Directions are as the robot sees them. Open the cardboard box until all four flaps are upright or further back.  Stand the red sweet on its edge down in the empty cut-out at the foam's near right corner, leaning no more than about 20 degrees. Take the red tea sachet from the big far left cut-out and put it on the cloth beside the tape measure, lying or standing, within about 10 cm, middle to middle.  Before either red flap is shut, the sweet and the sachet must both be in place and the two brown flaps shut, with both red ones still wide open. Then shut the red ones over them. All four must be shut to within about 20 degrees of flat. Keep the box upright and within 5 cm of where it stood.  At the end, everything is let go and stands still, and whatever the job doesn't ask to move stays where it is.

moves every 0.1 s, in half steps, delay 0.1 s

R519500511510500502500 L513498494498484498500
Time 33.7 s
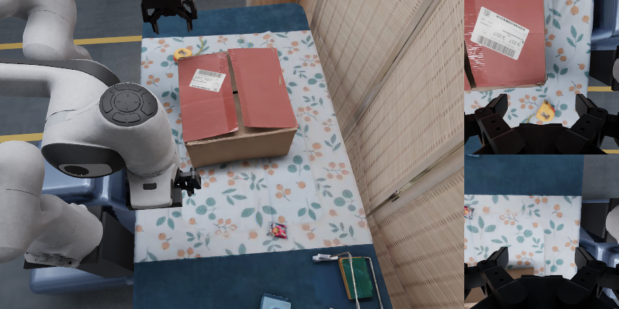C563 R465666310498600499400498492085e348582300 L458665435501600498400501492085e339581427

R539502522518498501500 L526496488495468495500
R558504533528498502500 L538494480493456493500
R569508539532496505500 L546494477491450491500
R572512542533496507500 L550496475493448493500
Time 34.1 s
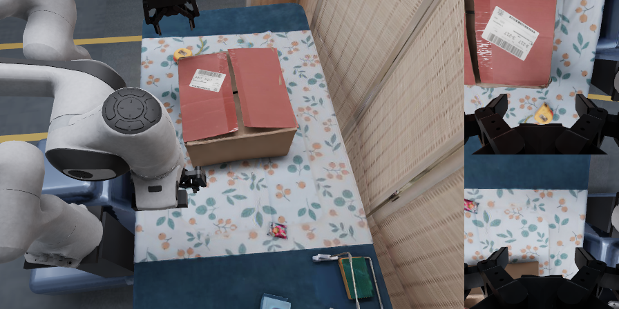C563 R470665313500600509400500492085e353580299 L461664433505600496403504476085e339581426

R576512544533496509500 L550498477491446493500
R576514546533496509500 L552500478491444493500
R576514546533494507500 L552500478491444493500
R576516546533494507500 L552498478491444493500
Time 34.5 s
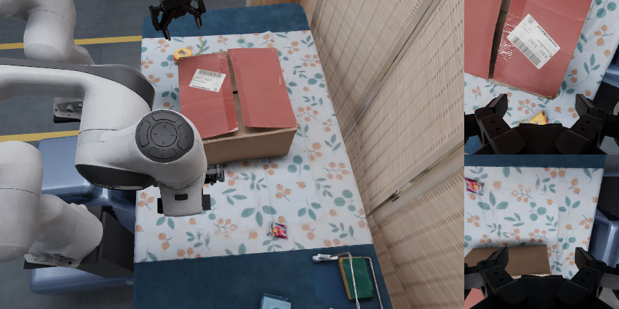C563 R479666319497597524400499491085e365576298 L467663429511599494413507451085e342580424

R574518548534494505500 L552498478491444493500
R574518548534496505500 L552498478491444493500
R574520548534496505500 L552498478491444493500
R573522550532496505500 L552498478491444493500
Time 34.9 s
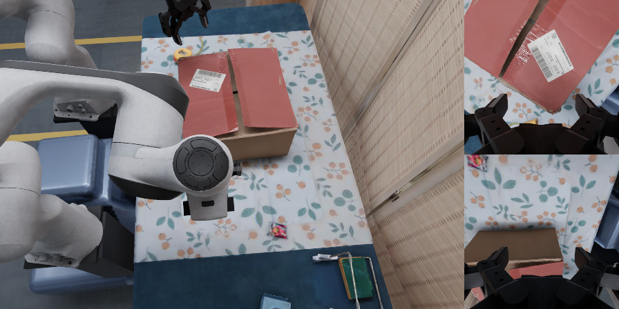C563 R488668325495591540400499490085e377574298 L474662426517598494430508429085e345579421

R571524549532496505500 L552498480491444493500
R569528551532494505500 L552498480491444493500
R565530551532494505500 L552498480489446492500
R561532552532494505500 L552498478489446490500
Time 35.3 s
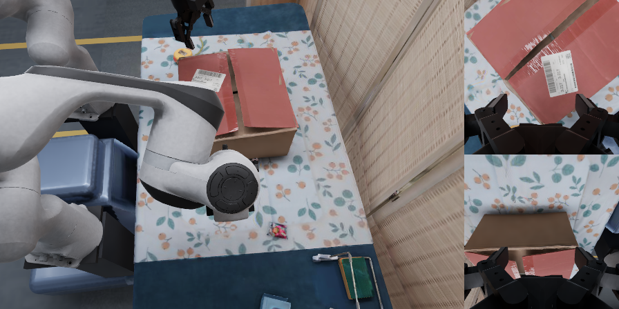C563 R497671332494584554401500489085e389573299 L480660423523597496452508413085e348578418

R557534553534494505500 L552498478489444490500
R552536557534494505500 L552498478489444492500
R548540556534494505500 L552498478489444492500
R540542555532494505500 L552500480489448492500
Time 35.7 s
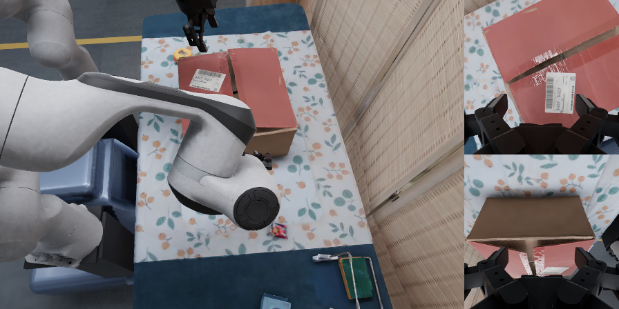C563 R504675340492574567401500489085e401575302 L486659420529596499477506403085e351578415

R535540548528494504500 L547500481491454493500
R528534541524494504500 L541502484491460495500
R522522530516494502500 L530502488492472497500
R516518525514496502500 L526502492494476497500
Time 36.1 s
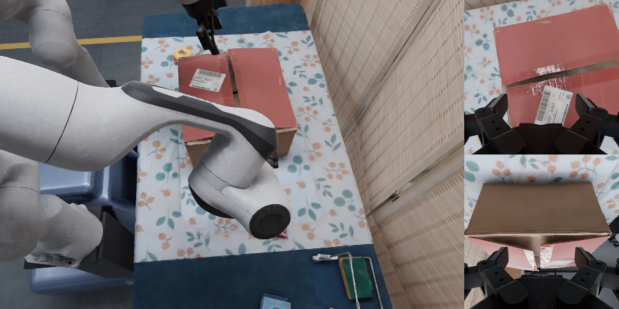C563 R507680345490567574401499487085e410577305 L491659418531595502495504400085e354577413

R513514522514496502500 L525502494494480497500
R508514524514496500500 L523504493497480495500
R509516522514496500500 L523504493497482495500
R509518522514498502500 L521504493496482497500
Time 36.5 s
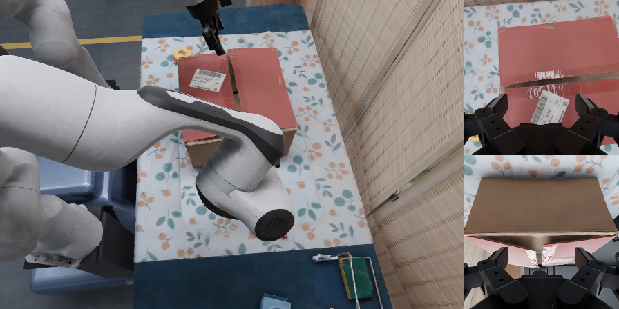C563 R508682348489563577401500486085e414578306 L493658417532595503505502400085e356577412

R509518522514498502500 L521504493496482497500
R509518520512498502500 L521504495496484497500
R508514515510496502500 L519504497498488498500
R506508511508496501500 L514506498498492498500
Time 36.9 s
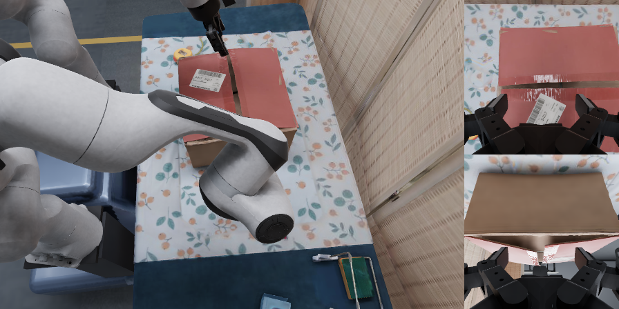C563 R509684350489559580401500486085e416579307 L495658416533594504512500401085e357577411

R507504509506498499500 L512506500
R507502507 L512506500
R505502507 L510506500
R505502507 L510506500
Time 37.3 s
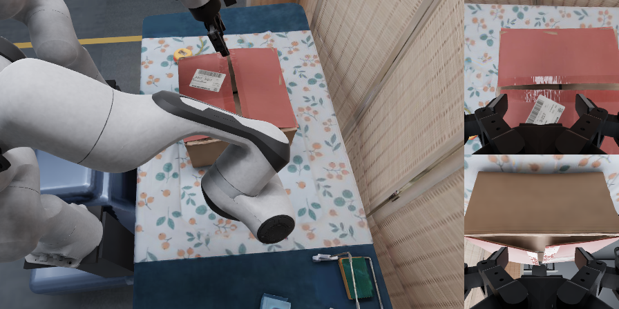C563 R509684350488559580401500486085e417580307 L495658415534594505513500401085e357577411

R503504507 L510506500
R503504507 L510506500
R503504507 L510506500
R503504507 L508506501
R503504507 L506504501
R503504505
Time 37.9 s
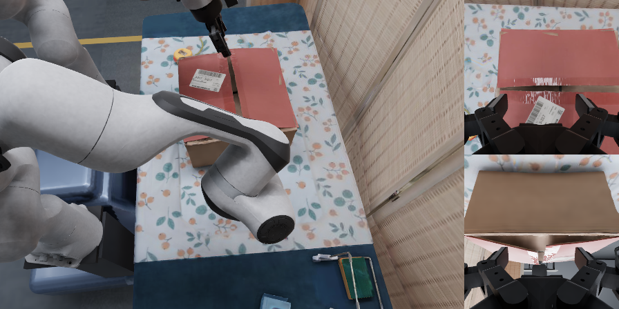C563 R509684350489558580401500486085e417580307 L496659416534594505514500401085e358577410

R501504504
hold
hold
hold
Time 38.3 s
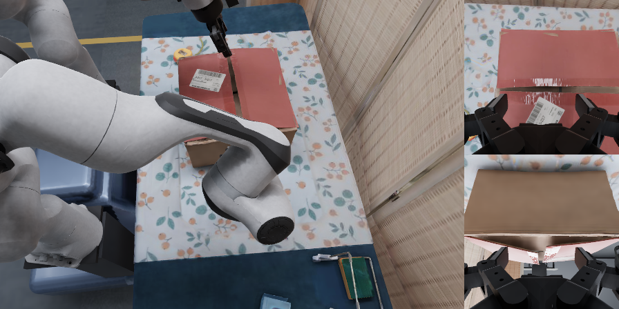C563 R509685351488558581401500486085e418580307 L496658415534594505515500401085e359577410

hold
hold
hold
hold
hold
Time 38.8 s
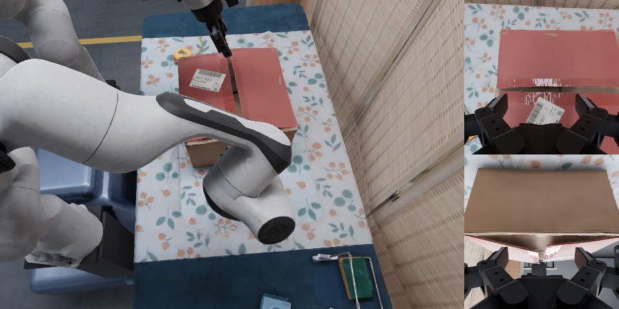C563 R509685351488557581401500485085e419580308 L497658416534594505515500401085e359577410

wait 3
R497518520496500499500
R494540542490500498500
R493542545490500498500
R491556559486500498500
R486564565484502498500
R488554549486504498500
